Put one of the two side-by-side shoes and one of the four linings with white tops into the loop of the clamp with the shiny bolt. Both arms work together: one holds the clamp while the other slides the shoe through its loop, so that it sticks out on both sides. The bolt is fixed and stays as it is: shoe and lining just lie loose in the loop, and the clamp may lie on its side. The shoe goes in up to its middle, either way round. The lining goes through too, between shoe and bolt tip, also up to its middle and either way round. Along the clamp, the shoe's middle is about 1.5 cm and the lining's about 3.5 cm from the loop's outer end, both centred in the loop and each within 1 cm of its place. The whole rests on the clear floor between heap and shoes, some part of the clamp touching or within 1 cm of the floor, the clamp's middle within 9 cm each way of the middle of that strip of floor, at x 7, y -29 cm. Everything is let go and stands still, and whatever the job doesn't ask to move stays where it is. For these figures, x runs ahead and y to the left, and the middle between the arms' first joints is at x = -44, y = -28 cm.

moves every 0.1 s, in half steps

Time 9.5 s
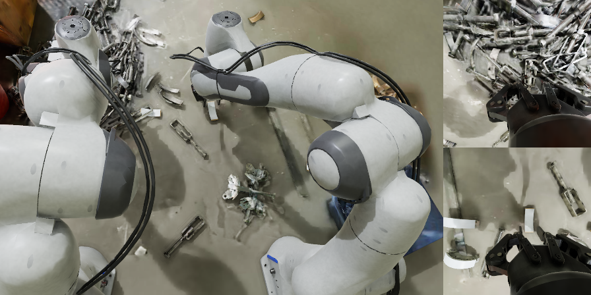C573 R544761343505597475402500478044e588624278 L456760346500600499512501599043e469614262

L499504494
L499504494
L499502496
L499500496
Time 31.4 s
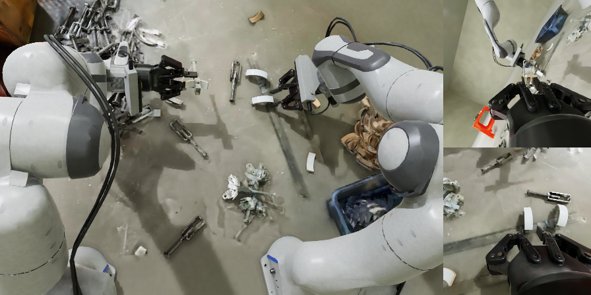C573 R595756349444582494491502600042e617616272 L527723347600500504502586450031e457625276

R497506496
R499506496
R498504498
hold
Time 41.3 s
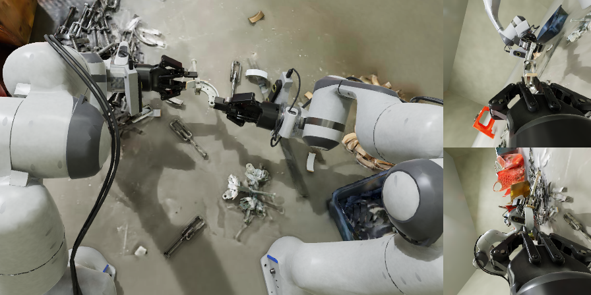C573 R539716328403507521501596473021e609606257 L527723347600500504502586450031e458625276

R493516495500494498490
R494514499500488500490
R496510503502484500490
R497508506500480502490
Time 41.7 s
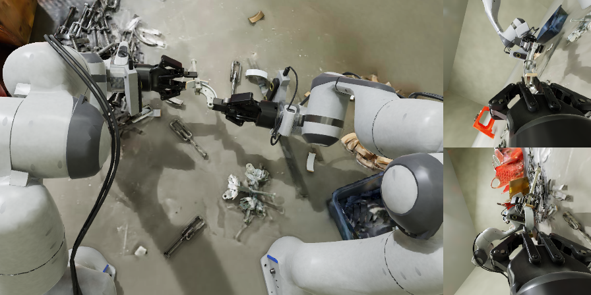C573 R538717327401507515503597474021e610607260 L527723347600500504502586450031e458625276

R499508506499480504490
R501508508499478506490
R501506510499478508490
R499506510499476508490
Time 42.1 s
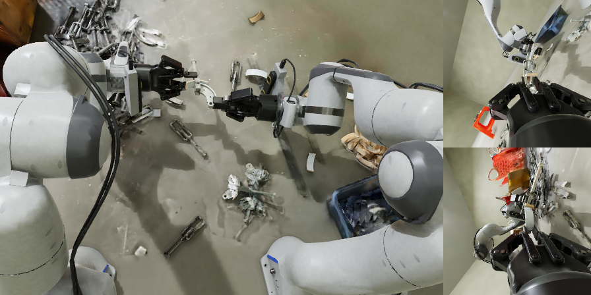C573 R538717328400505504504597474021e611610265 L527723346600500504502586450031e458625276

R498504512499476508490
R499504510499482506490
R499504506499490504490
R499502504
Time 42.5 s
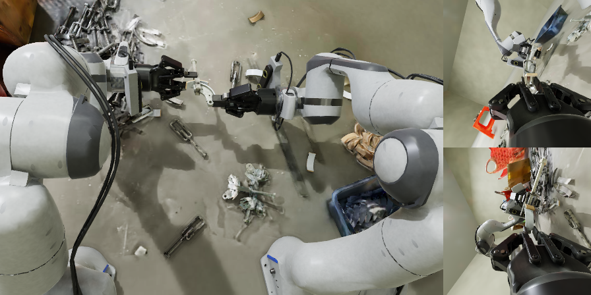C573 R538718329400502496503597475021e612614270 L527723346600500504502586450031e458625276

hold
hold
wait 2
R499500504499490504490
R497502508499480506490
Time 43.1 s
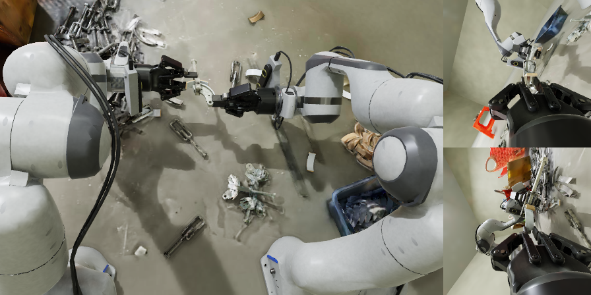C573 R537717329400502493503597475021e613615271 L527723346600500504502586450031e458625276

R498504514499470508490
R496506516498464512490
R494506517498462514490
R491508519498460514490
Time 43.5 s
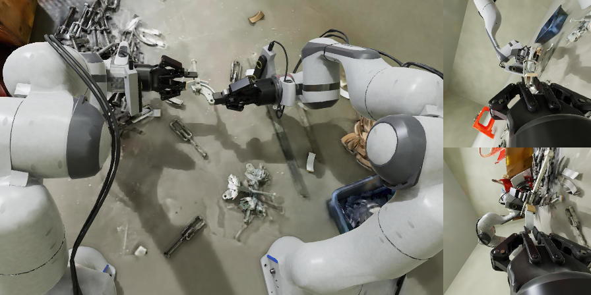C573 R538718331403498476504597475021e614622278 L527723346600500504502586450031e458625276

R487508519498460514490
R485508520498460514490
R482508518500460514490
R480508517500458514490
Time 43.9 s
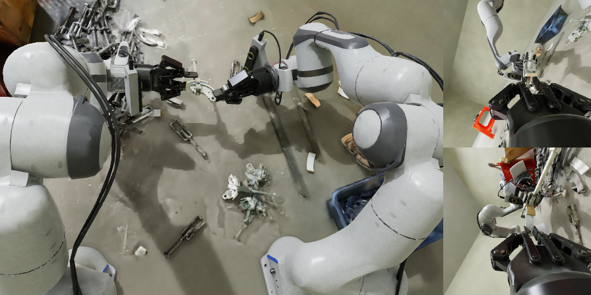C573 R538718333410492458503597475021e615633287 L527723346600500504502586450031e458625276

R480508517500458512490
R480506516500458512490
R480506516500458512490
R482506514498460514490
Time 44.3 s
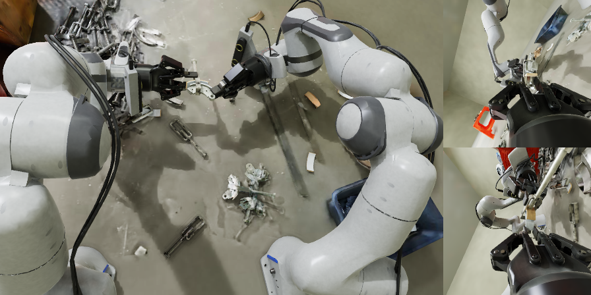C573 R537719335420488441504597475021e613645294 L527723346600500504502586450031e458625276

R482504514498462514490
R484504512498464512490
R487504508501474510490
R487502506501484506490
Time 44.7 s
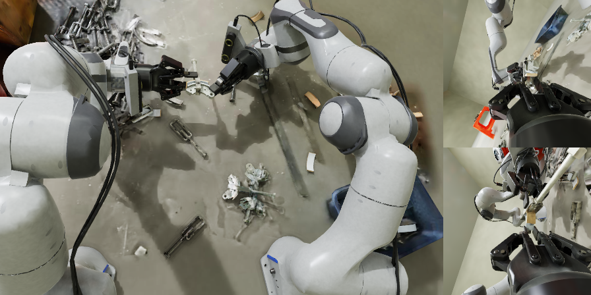C573 R537719336430484430503597475021e611656299 L527723346600500504502586450031e458625276

R488502502501490504490
R490502503
R488500500
R488500500
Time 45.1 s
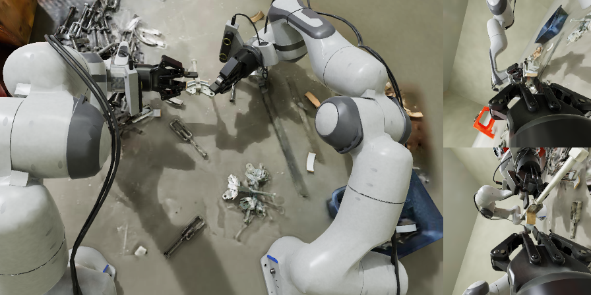C573 R537720336432483428503597475021e610659299 L527723346600500504502586450031e458625276

R488500500
R488500500
R488500500
R488500498
R488500498
R488500498
R488500498
R488500498
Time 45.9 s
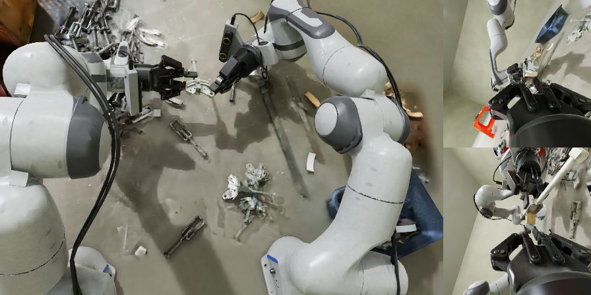C573 R537720337433483428503597475021e610659300 L527723347600500504502586450031e458625276

R488500498
R492500499
R496500501
hold
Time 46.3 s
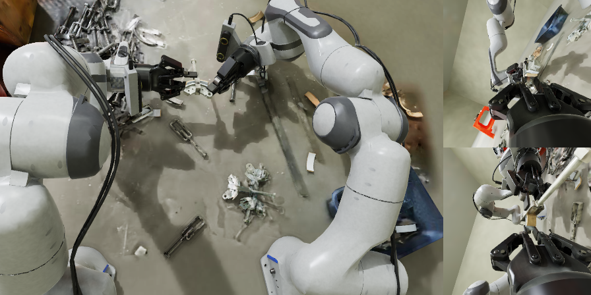C573 R535720336434484427503597476021e609660300 L527723347600500504502586450031e458625276

hold
hold
R500500502500502500518
R500500502500502500518
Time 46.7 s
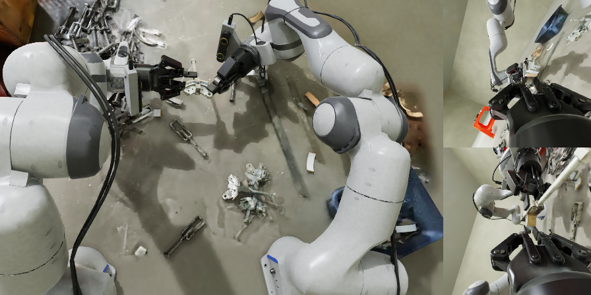C573 R535720336434483427503597476021e609660300 L527723347600500504502586450031e458625276

R500500502500502500518
R500500502500502500510
hold
hold
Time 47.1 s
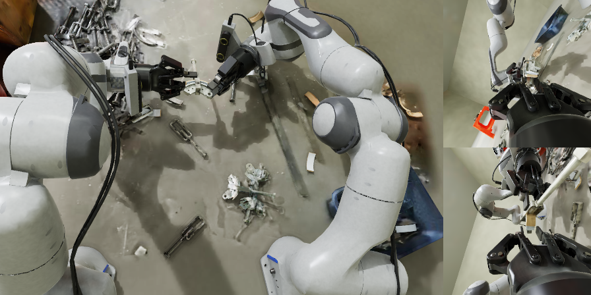C573 R535720336434483427503597475038e609660300 L527723347600500504502586450031e458625276

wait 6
R505500509
R510502513
R527500522
R541500526
R563486514
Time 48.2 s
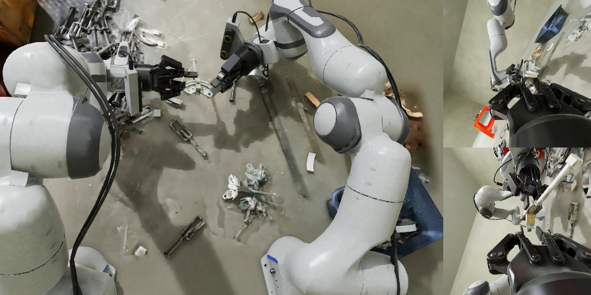C573 R537720338432485428503597477038e610660300 L527723347600500504502586450031e458625276

R579472500
R576470490
R581464480 L502502500502502502490
R585458471 L504506501504506503490
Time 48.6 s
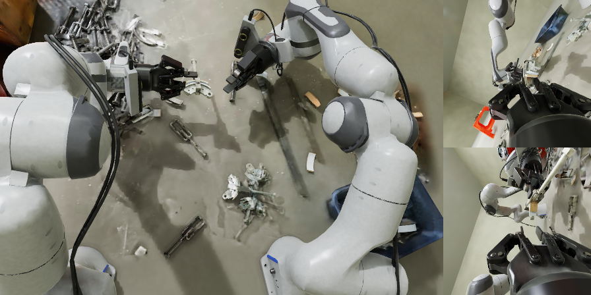C573 R548717340431483430501597475038e615660299 L527723347600500504502586450031e458625276

R579456464 L506508503504506503490
R572458461 L510518503507514507490
R566460460 L516532504511520511490
R545472464 L519544509516528514490
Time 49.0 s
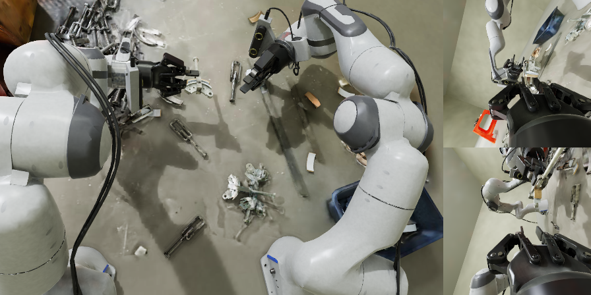C573 R559711339431483429502597475038e619655297 L528722347600502499498588453031e458626276

R528482467 L524556515518530516490
R514490470 L526564520520532519490
R508494471 L526568520520532519490
R508494473 L523570521520534519490
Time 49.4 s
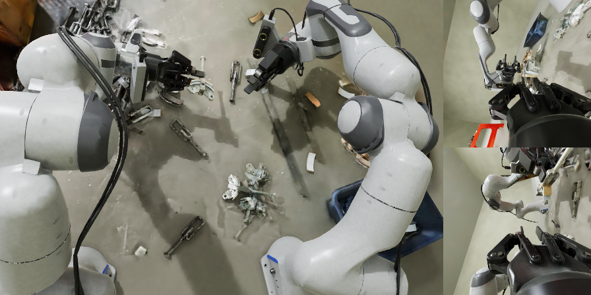C573 R561710338431483429503597474038e620653297 L532726349599508488487592462031e460630279

R507494475 L521570521520534519490
R507494475 L519570523520534519490
R507494481 L517570522520532519490
R504494486 L517570522520532519490
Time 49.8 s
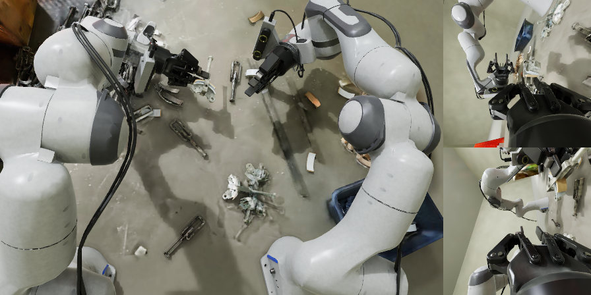C573 R561710336432483428502597475038e620652296 L535732351595517474476593473031e463636284

R503496490 L517570520519532521490
R503498492 L517570522519534521490
R503500492 L517570522521534521490
R503500492 L515570522519534521490
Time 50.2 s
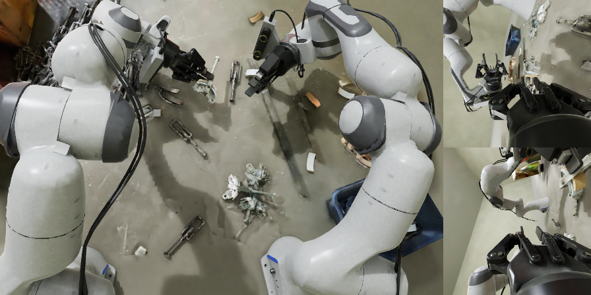C573 R561709336433483428502597475038e620651296 L539738354588529462465593489031e467644287

R503500492 L515572522520534519490
R505500495 L512572520516530518490
R505500495 L508570517514526516490
R505500495 L501568510509520511490
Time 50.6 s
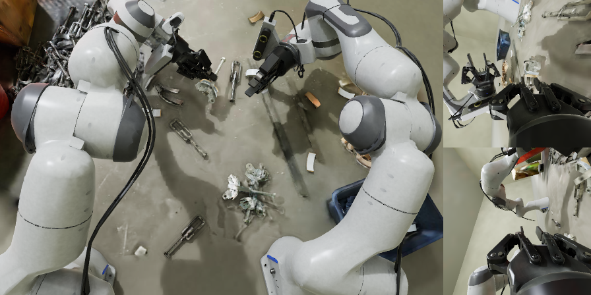C573 R561709335433483428502597475038e620651296 L542745356581538455458591502031e470651289

R505500495 L495564505505514509490
R503500494 L492554503501510506490
R503500494 L490550499501508506490
R503500494 L490546499501508506490
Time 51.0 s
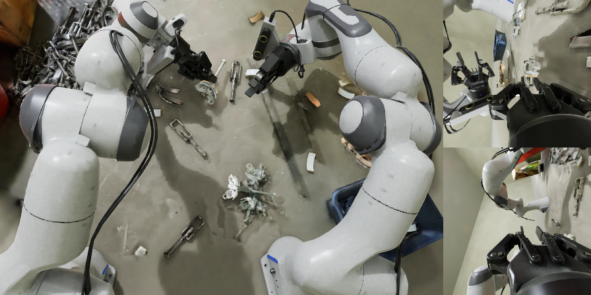C573 R562709335433483428502597475038e620651296 L543749357579540454457590504031e471656291

R503500496 L490542497501508506490
R503500496 L490542497501508504490
R503498496 L490542497499508504490
L490538497499506504490
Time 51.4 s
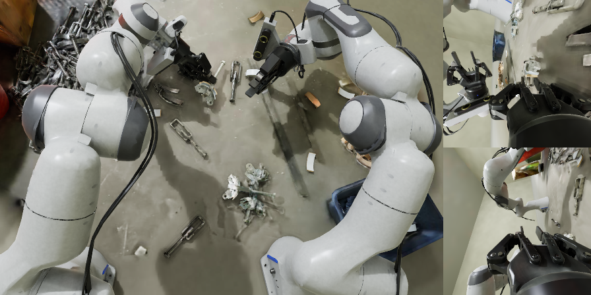C573 R562709335433483428502597475038e620651296 L543752357579540453457590504031e471658291

L491534495499506504490
L491528495499506504490
L491524495499506504490
L490522497499506504490
L491524495499506504490
L491524495499506504490
L489524494499506504490
L489524494499506504490
L489524494499506504490
L489524494499506504490
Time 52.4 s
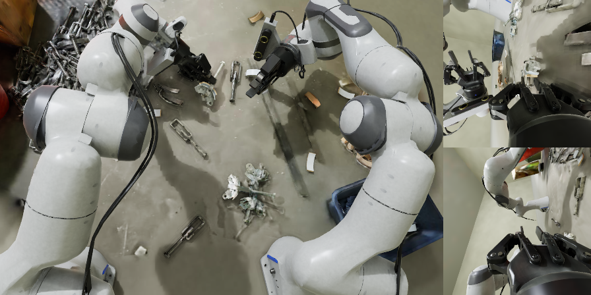C573 R562709335433483428502597475038e620651296 L543753357579540453457590504031e471659292

L489524494499506504490
L493520495499506504490
L495512495
L499504494
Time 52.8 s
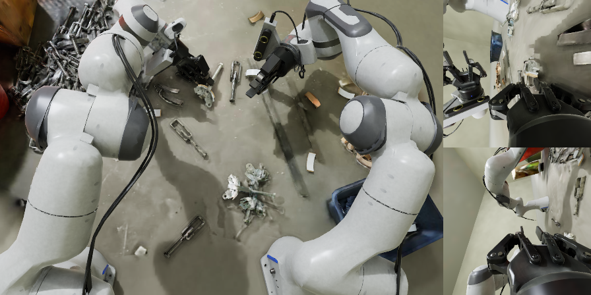C573 R562709335433483428502597475038e620651296 L541756357577541452456589505031e471661292

L499502494
L499502494
L499500494
L499500494
L499500494498502502514
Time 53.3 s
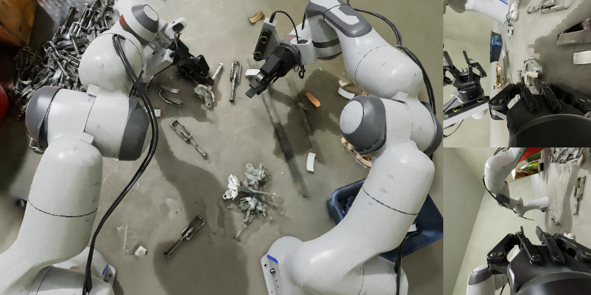C573 R562709335433483428502597475038e620651296 L541756358577542452455589506031e472661292

L499498494498502502508
L494496497498502502509
L488498500
L479498505
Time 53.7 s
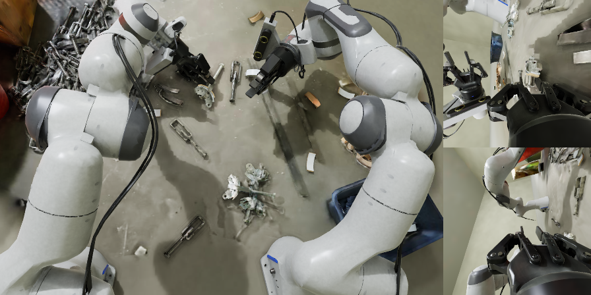C573 R562709335433483428503597476038e620651296 L541755358577542452456589506040e471661292

L477492509
L472478510
L470468512
L468446512
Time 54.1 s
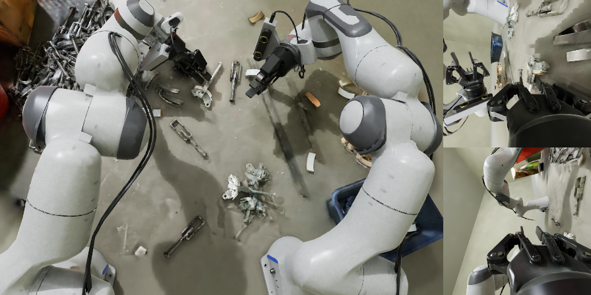C573 R562709335433483428503597476038e620651296 L538752360577542452456589507040e470661292

L466424512
L468416510
L471414508
L478440501
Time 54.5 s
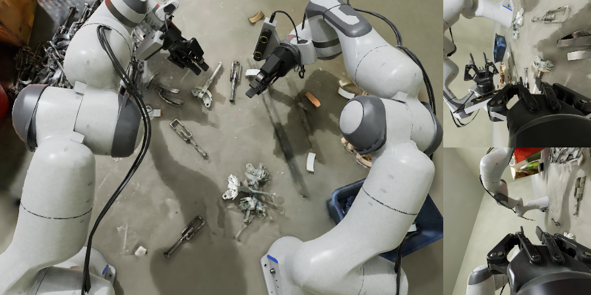C573 R562709335433483428503597476038e620651296 L534741363577542452456590507040e468657292

L487466494
L491486491
L494496487
L496498487
L496498487
L496498487
L495498489
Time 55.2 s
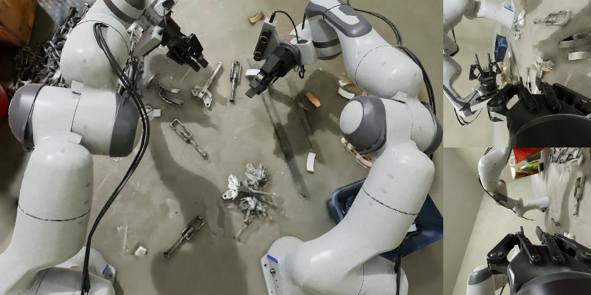C573 R562709335433483428503597476038e620651296 L533739364577542451456589508040e467656292

L495498489
L495496489
L495496489
L495496489
L495496491
L495496491
L495496491
L495496491
L495496491
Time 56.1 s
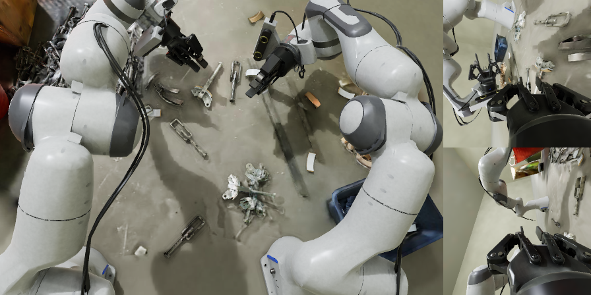C573 R562709335433483428503597476038e620651296 L533739363576542451455589506040e467656292

L497496492
L497494494
L499494496
L499494496
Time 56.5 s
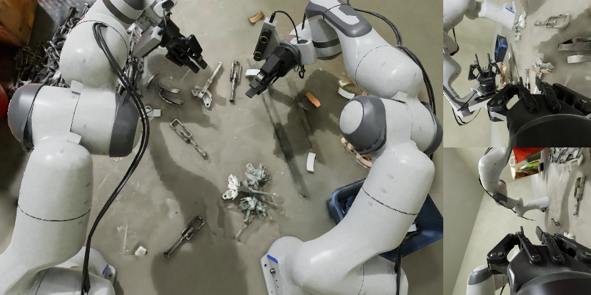C573 R562709335433483428503597476038e620651296 L533739363576542451455589505040e467655292

L501494496
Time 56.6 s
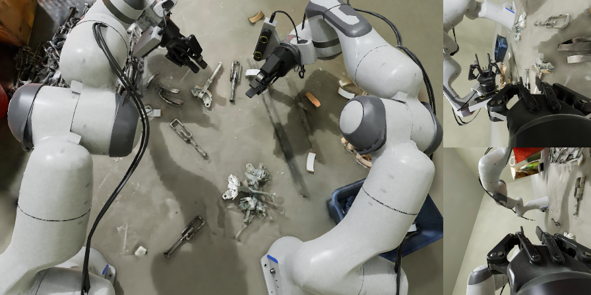C573 R562709335433483428503597476038e620651296 L533739363576542451455589505040e467655292

done
